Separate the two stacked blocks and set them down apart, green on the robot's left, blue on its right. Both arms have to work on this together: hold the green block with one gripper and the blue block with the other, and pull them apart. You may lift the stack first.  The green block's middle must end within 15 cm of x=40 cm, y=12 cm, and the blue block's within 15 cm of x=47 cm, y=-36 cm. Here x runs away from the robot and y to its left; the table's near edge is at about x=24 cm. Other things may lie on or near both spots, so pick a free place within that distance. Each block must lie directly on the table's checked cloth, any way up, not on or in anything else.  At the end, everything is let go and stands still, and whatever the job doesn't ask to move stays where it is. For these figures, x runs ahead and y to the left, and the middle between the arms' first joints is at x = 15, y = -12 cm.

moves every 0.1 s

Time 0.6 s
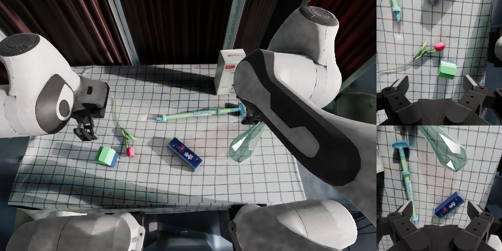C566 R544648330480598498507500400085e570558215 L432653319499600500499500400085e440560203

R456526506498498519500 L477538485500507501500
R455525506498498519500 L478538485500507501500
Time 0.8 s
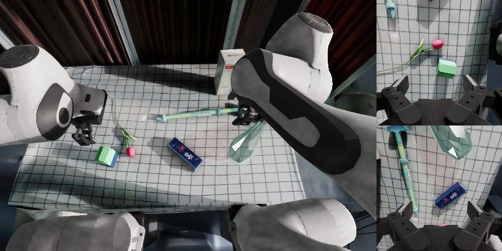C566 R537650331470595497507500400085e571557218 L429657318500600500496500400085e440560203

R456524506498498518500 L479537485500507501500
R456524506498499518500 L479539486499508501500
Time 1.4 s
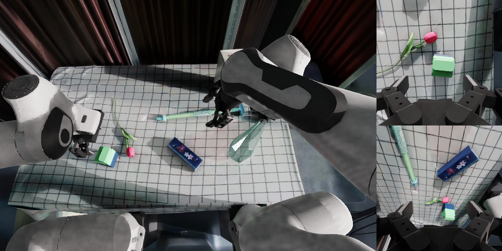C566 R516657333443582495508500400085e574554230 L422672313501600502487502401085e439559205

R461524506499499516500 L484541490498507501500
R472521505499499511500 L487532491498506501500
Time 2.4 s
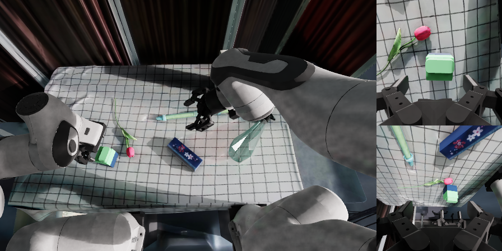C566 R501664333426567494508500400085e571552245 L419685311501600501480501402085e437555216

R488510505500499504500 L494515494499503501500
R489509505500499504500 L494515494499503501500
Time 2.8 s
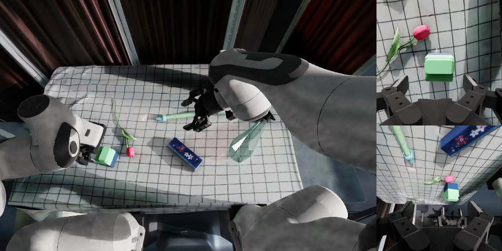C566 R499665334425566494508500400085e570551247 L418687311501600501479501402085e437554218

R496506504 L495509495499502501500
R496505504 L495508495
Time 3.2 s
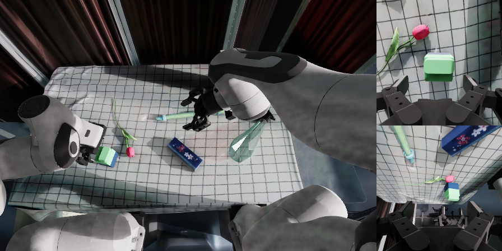C566 R498665334424565494508500400085e569551249 L418688311501600501479501402085e437554219

R498504501 L497507495
R499502501 L498505497
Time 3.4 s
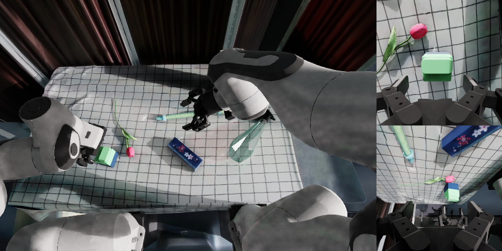C566 R498666335424565493509500400085e568551250 L417688310500600500478500402085e437554219

L499503498
hold
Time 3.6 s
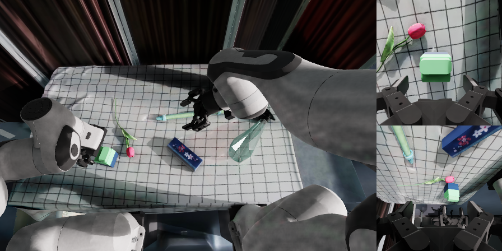C566 R498667335424565493509500400085e568551251 L417689310500600500478500403085e437554220

R500498499
R500498499
R500498499
R500498499
R500498499
R500498499
R500498499
R500498499 L500513501
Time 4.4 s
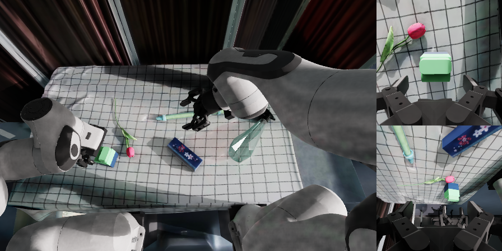C566 R498667335424565493509500400085e568551251 L417690310500600500478500403085e437554221

R500498499 L499525501
R500498499 L499533500
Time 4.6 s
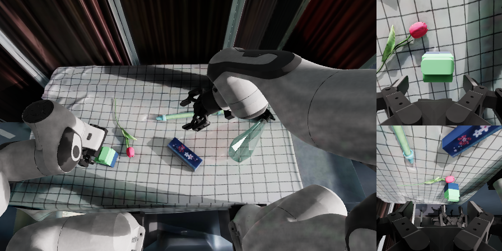C566 R498667335424565493509500400085e568551251 L417692310499600502478502403085e436553223

R500498499 L499536498
R500498499 L499533498497500499500
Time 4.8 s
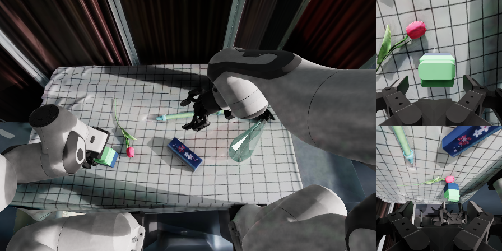C566 R498667335424565493509500400085e568551251 L417697310499600502477502403085e436552230

R500498499 L498527499
R500498499 L499522500
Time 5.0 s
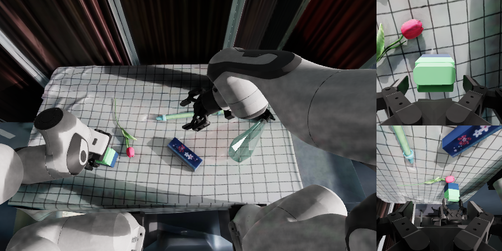C566 R498667335424565493509500400085e568551251 L417700309499600501477501403085e435552235

R500498499 L499516502
L500513503
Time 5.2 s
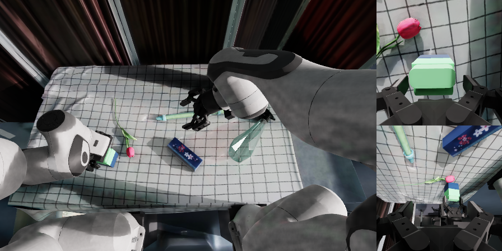C566 R497666335424565493509500400085e568551250 L417703309499600500477500403085e434551240

L500511504
L501511504
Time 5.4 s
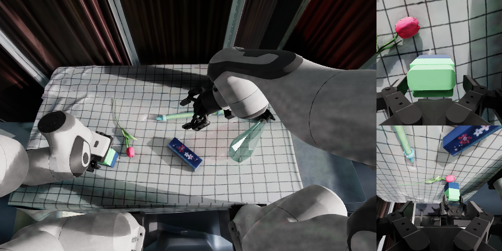C566 R497666335424564493509500400085e568551250 L417704309499600500477500403085e434551242

R501501498 L501512504
R501501498 L502510505
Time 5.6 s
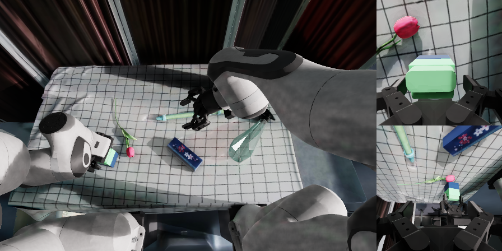C566 R497666335424564493509500400085e568551250 L417706309499600501476500403085e433552244

R501502498 L501507505
R501502498 L501504505
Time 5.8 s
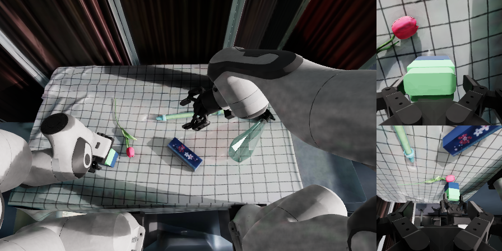C566 R497666335424564493509500400085e568551250 L417707308499600500476500403085e433552245

R501501498 L501502506
L501501506
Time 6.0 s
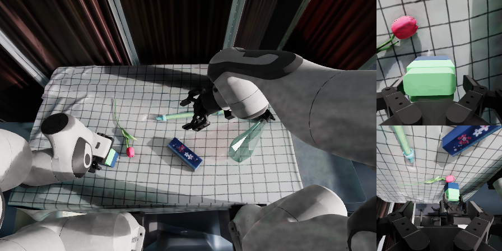C566 R498666335424564493509500400085e568551250 L417707308499600500476500403085e433552246

L501501506
L501502505
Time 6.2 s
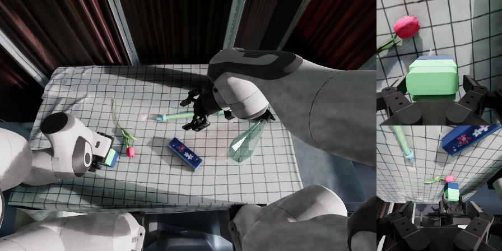C566 R498666335424565493509500400085e568551250 L417707309500600501477501403085e433552246

L501502503
L500502501
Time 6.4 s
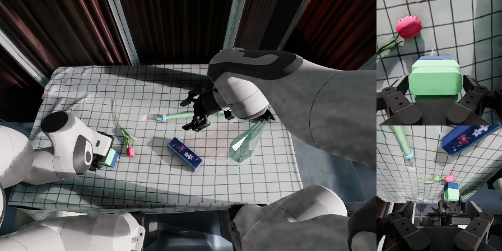C566 R498666335424564493509500400085e568551250 L417707310500600500477500403085e433552247

hold
hold
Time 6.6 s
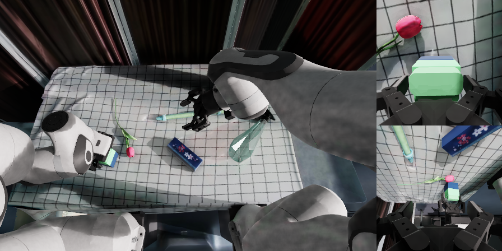C566 R498666335424564493509500400085e568551250 L417707310500600500477500403085e433552248

hold
hold
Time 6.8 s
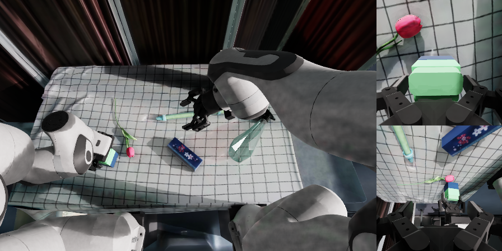C566 R498666335424564493509500400085e568551250 L417707310500600500477500403085e433552248

hold
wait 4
L500499499500500500460
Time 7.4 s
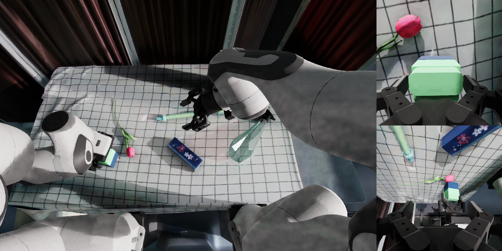C566 R498666335424564493509500400085e568551250 L417707310500600500477500403084e433552248

L500499499500500500460
L500499499500500500460
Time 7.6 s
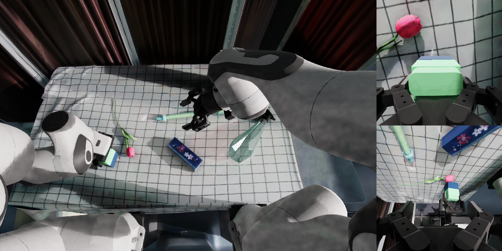C566 R498666335424564493509500400085e568551250 L417707310500600500477500403064e433552248

L500499499500500500460
L500499499500500500460
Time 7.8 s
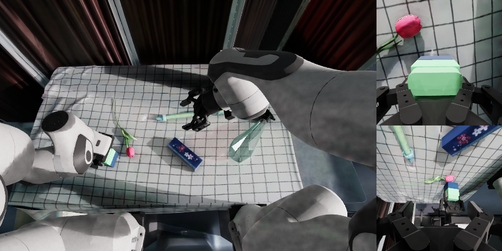C566 R498666335424564493509500400085e568551250 L417707310500600500477500403059e433552248

L500499499500500500460
L500499499500500500460
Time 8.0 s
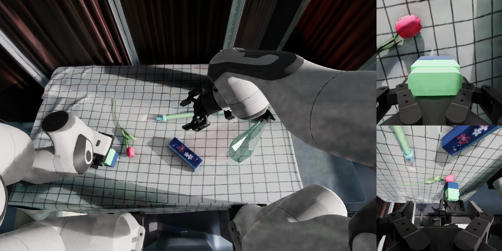C566 R498666335424564493509500400085e568551250 L417707310500600499477499403059e433552248

hold
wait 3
L500486500
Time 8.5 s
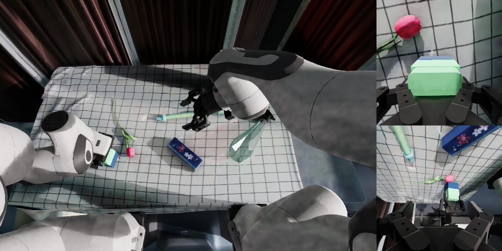C566 R498666335424564493509500400085e568551250 L417707310500600499477499403059e433552247

L500473500
L502452502501499496490
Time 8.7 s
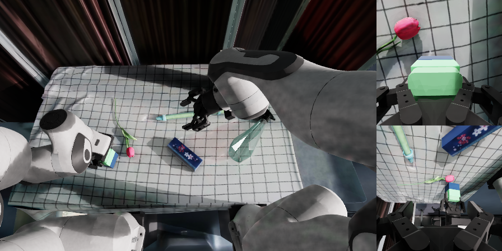C566 R498666335424564493509500400085e568551250 L417705309501600497478497403059e433552243

L503436504502498493490
L518432510502495487490
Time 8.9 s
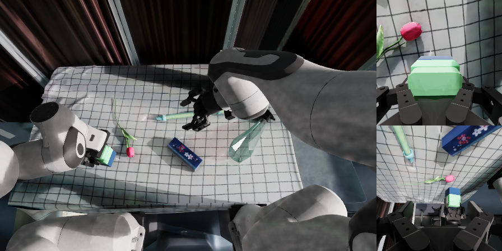C566 R498666335424564493509500400085e568551250 L418696309505600496479497402059e434552231

L533434515503493481490
L545453518503493480490
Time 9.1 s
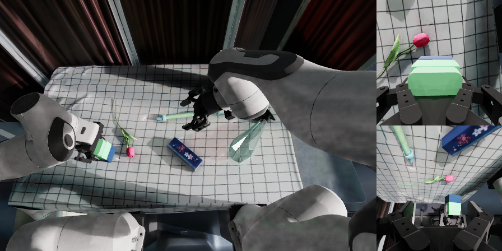C566 R498666335424564493509500400085e568551250 L422686311515599498483500401059e434554220

L550472520501494482490
L550486520499495484490
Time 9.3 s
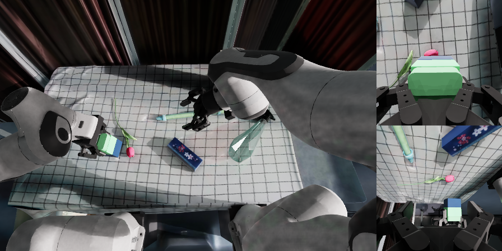C566 R498666335424564493509500400085e568551250 L430680313525597500486504401059e432556215

L548494520497495485490
L546495520497494485490
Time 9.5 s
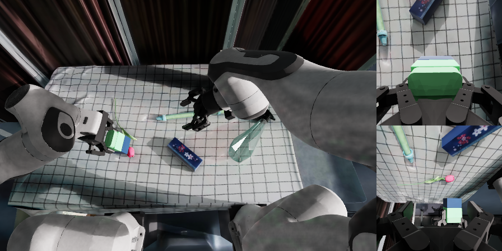C566 R498666335424564493509500400085e568551250 L438679316533594501489505401059e430556215

L543496521496494485490
L542497522496494486490
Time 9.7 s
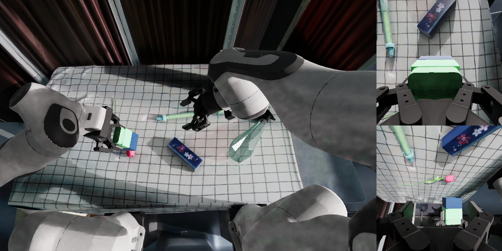C566 R498666335424564493509500400085e568551250 L445677318541591502492506400059e427555217

L541497523496494486490
L541498523496494487490
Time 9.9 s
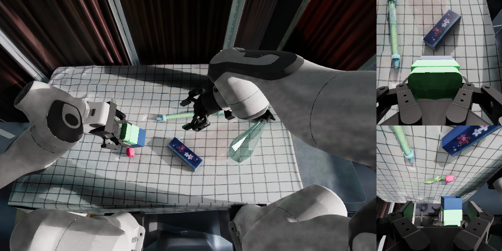C566 R498666335424564493509500400085e568551250 L452675320549587503496506400059e425555219

L541499524496494487490
L541500524496494487490
